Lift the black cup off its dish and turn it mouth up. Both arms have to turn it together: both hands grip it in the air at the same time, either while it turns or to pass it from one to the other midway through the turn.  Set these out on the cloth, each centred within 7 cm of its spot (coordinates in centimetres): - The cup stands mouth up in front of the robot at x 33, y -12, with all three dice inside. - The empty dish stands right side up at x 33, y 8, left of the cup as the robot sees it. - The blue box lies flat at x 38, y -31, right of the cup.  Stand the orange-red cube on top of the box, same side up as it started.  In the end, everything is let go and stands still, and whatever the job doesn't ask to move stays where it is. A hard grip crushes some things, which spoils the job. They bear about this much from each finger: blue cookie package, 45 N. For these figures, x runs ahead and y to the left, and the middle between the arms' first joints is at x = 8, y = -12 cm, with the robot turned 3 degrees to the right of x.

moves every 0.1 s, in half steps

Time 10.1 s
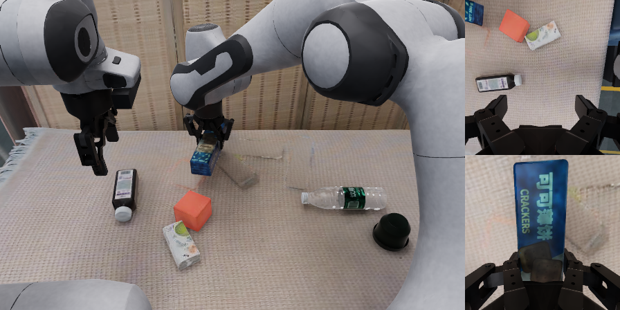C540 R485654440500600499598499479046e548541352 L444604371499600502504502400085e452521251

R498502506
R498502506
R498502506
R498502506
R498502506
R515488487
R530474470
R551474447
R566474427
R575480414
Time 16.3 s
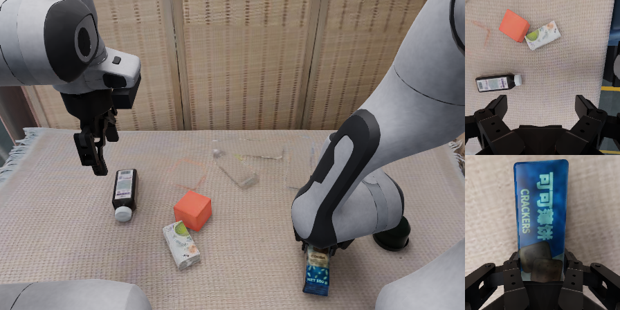C540 R552674368500600500598500479046e568515316 L444604371499600502504502400085e452521251

hold
R500500500500500500540
R500500500500500500540
R500500500500500500540
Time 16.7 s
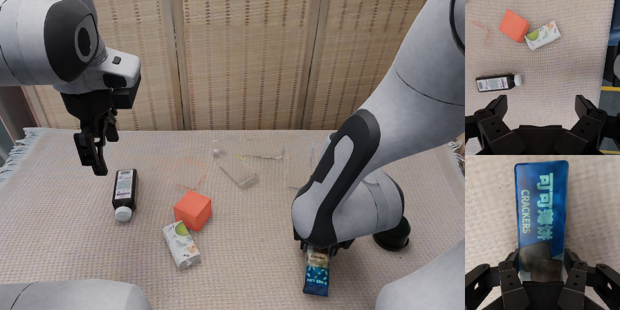C540 R552674368500600500598500479059e568515316 L444604371499600502504502400085e452521251

R500500498500500500531
R500466498500500500522
R500434498500500500513
R478396505500504500500
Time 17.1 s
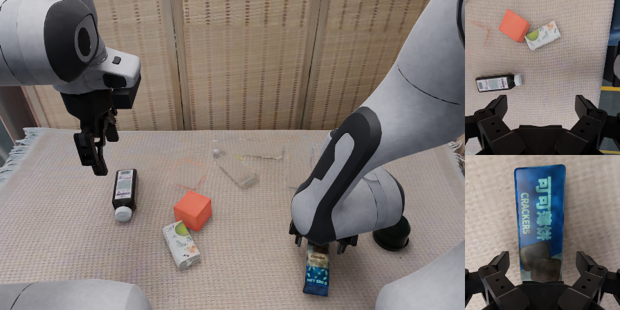C540 R552671369500600499597500478085e568514312 L444604371499600502504502400085e452521251

R453366511500506500500
R425384518502506500500
R407414517502508500500
R399452515500510502500
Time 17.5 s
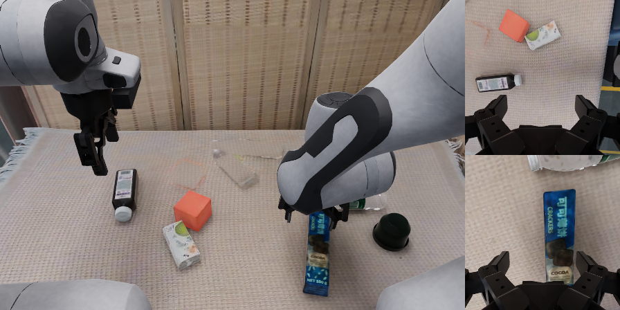C540 R543656375501600503597500475085e569512296 L444604371499600502504502400085e452521251

R420480504496508502500
R417496508494510502500
R413504511492510502500
R401506519492510502500
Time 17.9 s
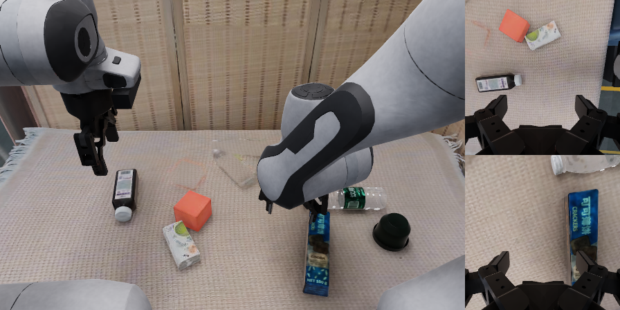C540 R533653378500600504596501471085e567512298 L444604371499600502504502400085e452521251

R415506515492508502500
R413508517492508500500
R411508519492508500500
R403506521492508500500
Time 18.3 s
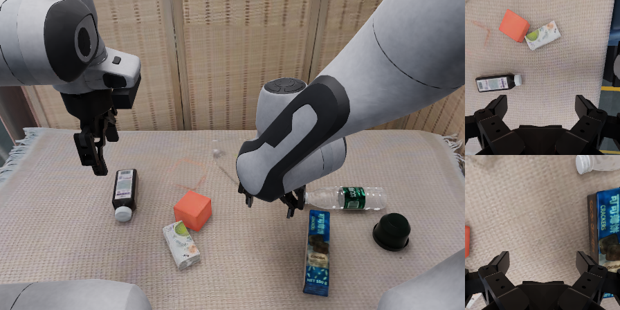C540 R521653382500600504594502466085e564513306 L444604371499600502504502400085e452521251

R417506515492506500500
R415506517492506500500
R411508519492508498500
R403506521492508498500
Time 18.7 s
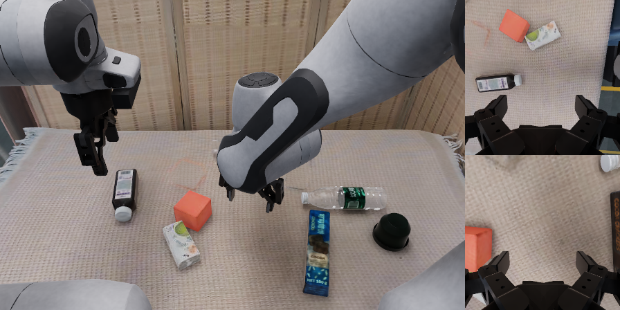C540 R510653386499600503593502463085e562515313 L444604371499600502504502400085e452521251

R415506515492506498500
R413508515492506500500
R411508519494508498500
R403508521494508498500
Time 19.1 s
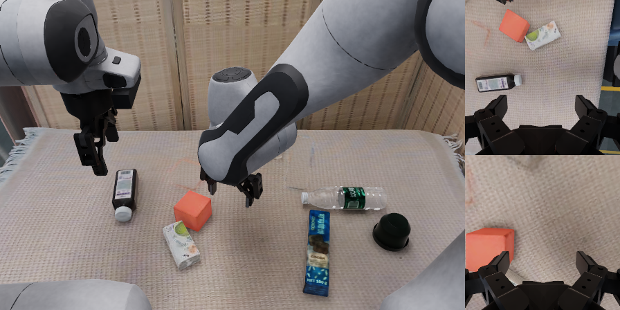C540 R499653390499600503591502459085e559517320 L444604371499600502504502400085e452521251

R415506515494506498500
R413508515492506498500
R419510516492508498500
R421510516494508498500
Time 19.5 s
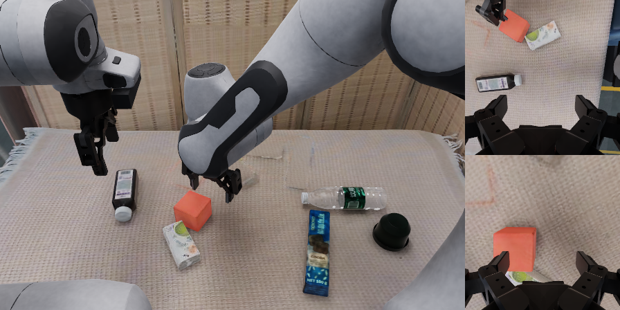C540 R487654394499600502590502456085e555521327 L444604371499600502504502400085e452521251

R429512514494506498500
R439512509494504498500
R454518505494504496500
R464520502494502496500
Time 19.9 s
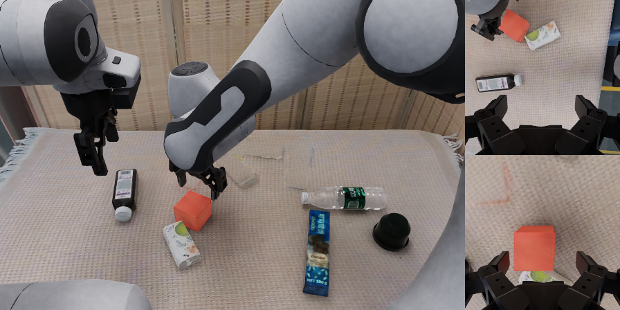C540 R480655397498600502588502453085e552524332 L444604371499600502504502400085e452521251

R472522498496502496500
R476522495
R478520495
R476518493496502498500
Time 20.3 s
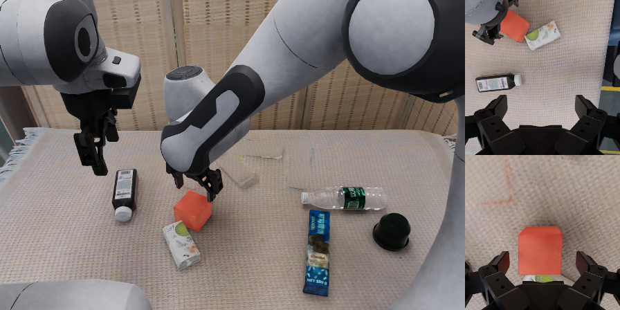C540 R478658398499600501588502452085e550526335 L444604371499600502504502400085e452521251

R476518495
R478514493
R482510493
R486506491
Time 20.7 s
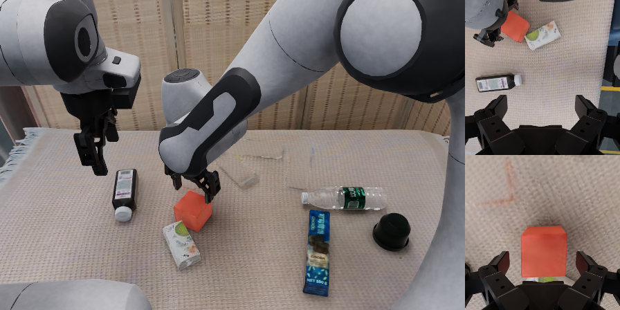C540 R476660398499600501587501451085e549528337 L444604371499600502504502400085e452521251

R486502491
R489502489
R491502489
R494502492
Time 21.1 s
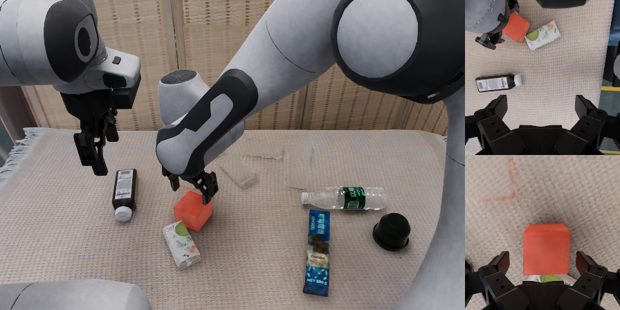C540 R475660398499600501588501452085e549528337 L444604371499600502504502400085e452521251

R498500496
hold
hold
hold
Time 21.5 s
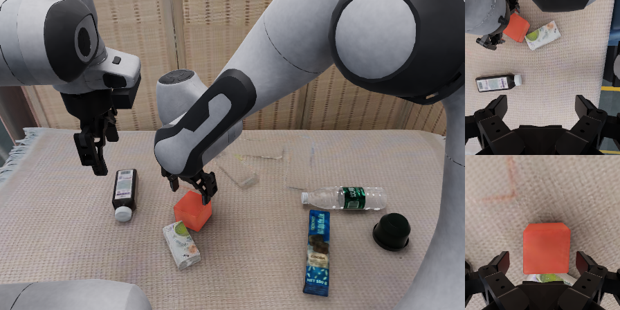C540 R475660397500600500588500452085e548528337 L444604371499600502504502400085e452521251

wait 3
R502504494500498500500
R506506492500496500500
R504532494
R502558496
R502578498
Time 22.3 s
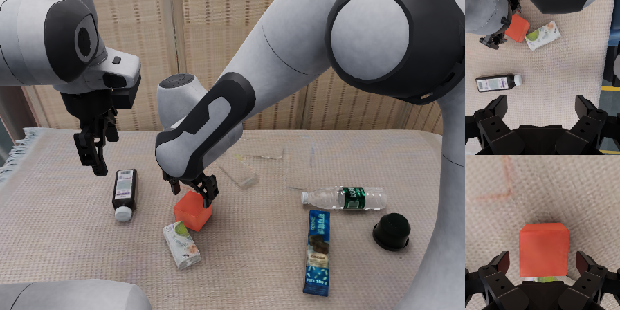C540 R476663397501600499588499452085e547530338 L444604371499600502504502400085e452521251

R500588502
R498570502
R496546504
R492520506
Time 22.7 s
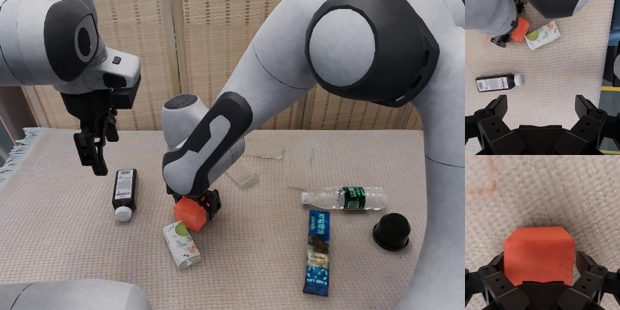C540 R477674396501600498588498453085e545534343 L444604371499600502504502400085e452521251

R489504509506498502500
R492498508506498502460
R494498506506498502460
R496500506504500502460
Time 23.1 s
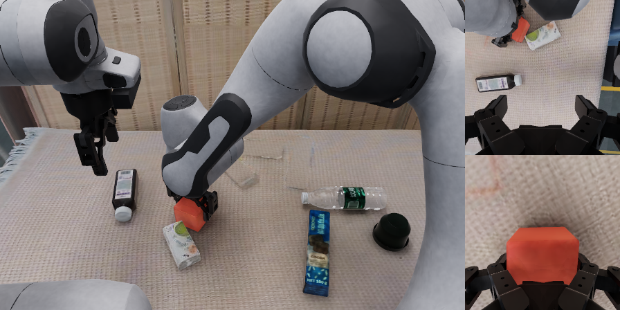C540 R476674396501600498588498453067e544534343 L444604371499600502504502400085e452521251

R498500506504500502460
R498500506504500502460
R498500504504500502460
R498500504504500502460
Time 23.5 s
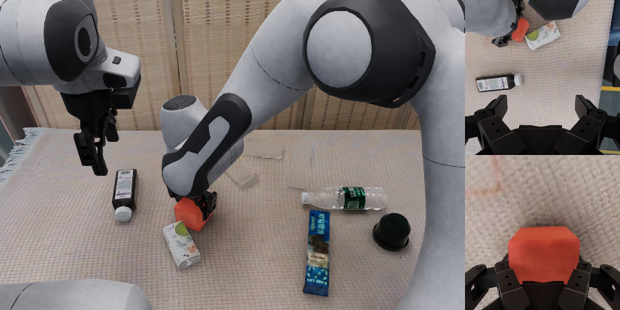C540 R476674396501600499588499453060e544534343 L444604371499600502504502400085e452521251

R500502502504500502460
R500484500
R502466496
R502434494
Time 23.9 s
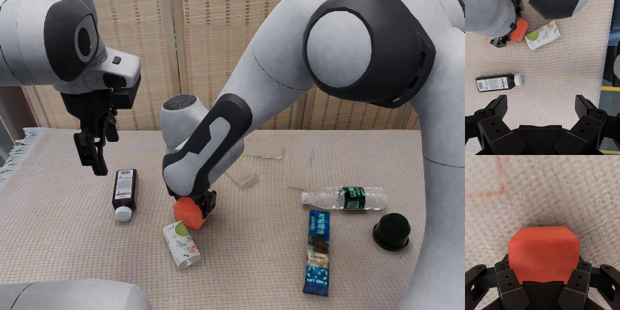C540 R475673398500600501588500453060e545534342 L444604371499600502504502400085e452521251

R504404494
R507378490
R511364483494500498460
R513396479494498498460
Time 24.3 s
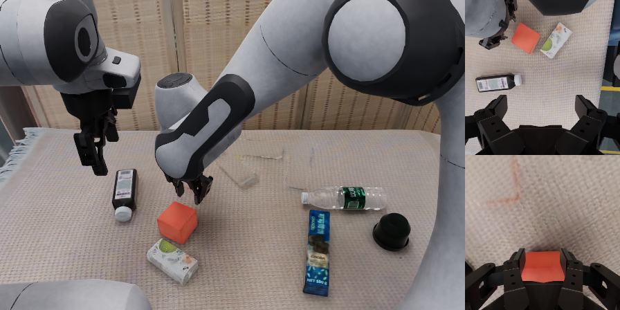C540 R474659399500600503588502452041e547529337 L444604371499600502504502400085e452521251

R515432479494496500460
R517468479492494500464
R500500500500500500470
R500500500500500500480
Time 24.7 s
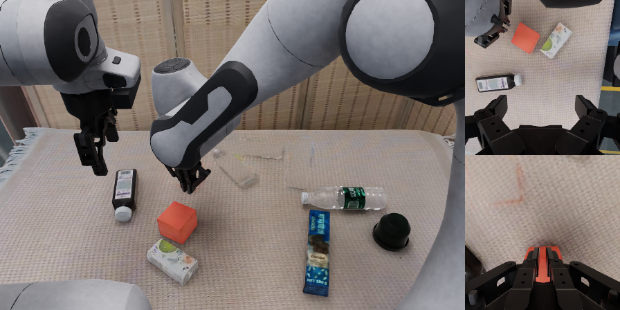C540 R474654399500600504588502452006e549526334 L444604371499600502504502400085e452521251

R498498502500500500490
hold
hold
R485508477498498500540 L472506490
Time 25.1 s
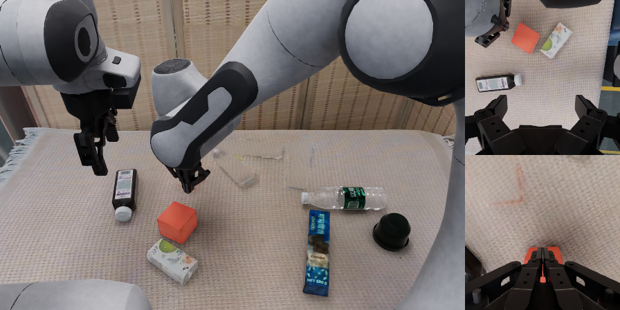C540 R474654399500600504588502452003e549526334 L444604371499600502504502400085e452521251

R475520453496496500540 L445514481
R471524446494496500540 L437516479
R469528440494496500540 L420520470498502500500
R471530440494496500540 L414522467
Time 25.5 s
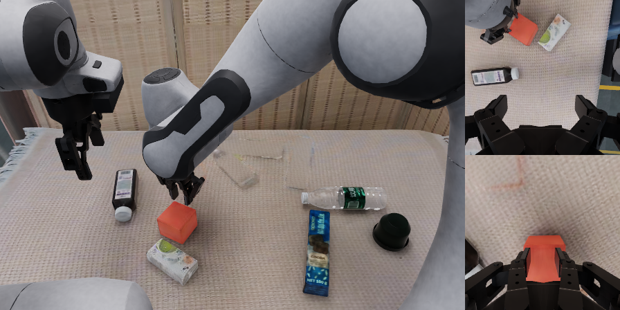C540 R469657393500600502588501453037e547527334 L436605369500600501505501400085e452521251

R479526449494496500540 L420522468
R488516463496498500540 L418522467
R495508480498498502534 L424522470
R501502490500500502525 L429522472500502502500
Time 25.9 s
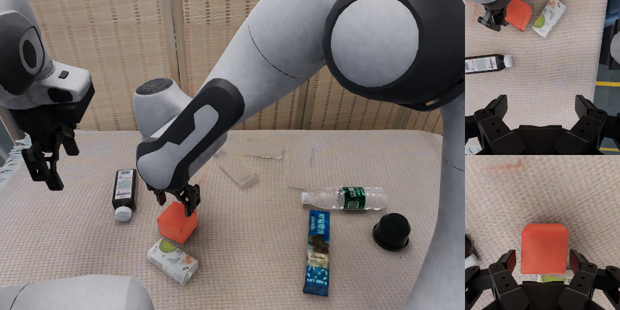C540 R467659388500600500589500454074e545528334 L425608365500600500505500400085e453521250

R502500494500500502516 L443520479
R504500492498500500507 L451518481
R504500492 L459516486
R504500492 L463516488
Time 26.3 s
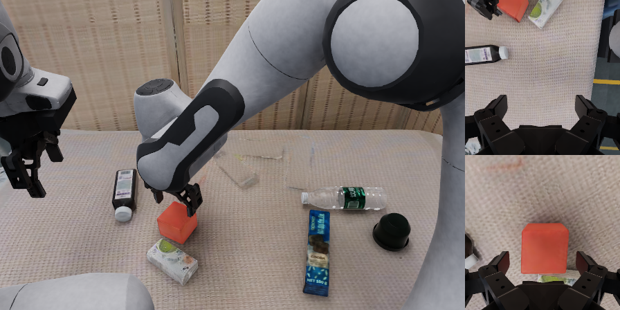C540 R467660388500600500589500454085e545528334 L418609362501600499506499400085e453521250

R504498494 L466514490
R504498496 L468514490
R504496498 L470514492
R502496500 L470514492
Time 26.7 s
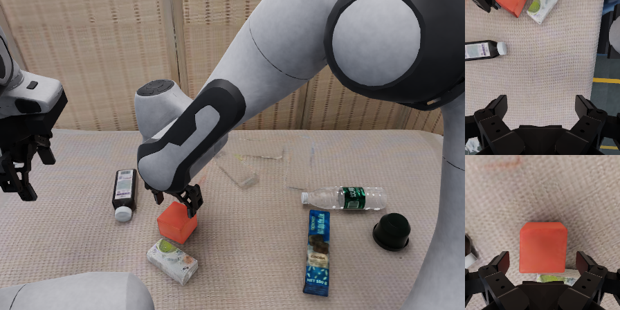C540 R467660387500600500589500454085e545528334 L415610361501600500506500400085e453522250

R502496500 L470516492
L474514495
L480514495
L484512497
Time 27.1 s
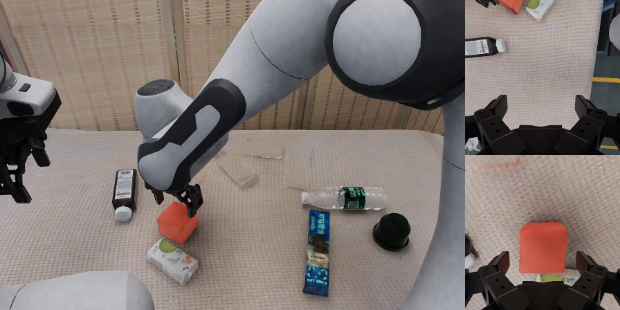C540 R467660387500600500589500454085e546528334 L413610360501600500506500400085e453522250

L488512499
L488512499
L488512499
L490510497
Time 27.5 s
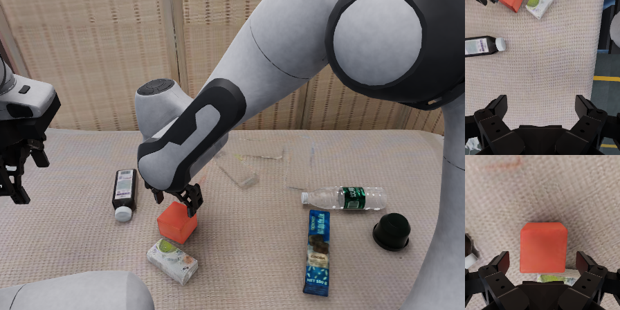C540 R467660387500600500589500454085e546528334 L412611360500600500505500400085e453521250

L494508498
L496504500
hold
hold
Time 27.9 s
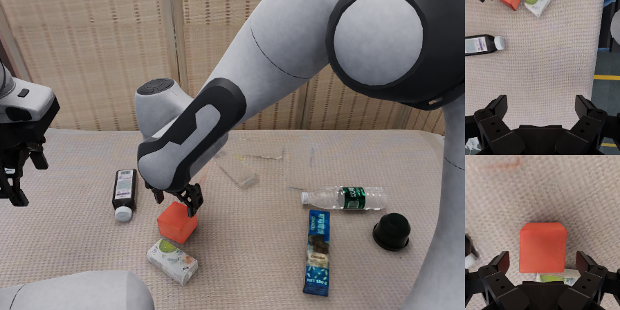C540 R467659387500600500589500454085e545528334 L411612360499600500504500400085e454521250

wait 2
R496528500
R492558500
R492582502
R490600505
R487586509
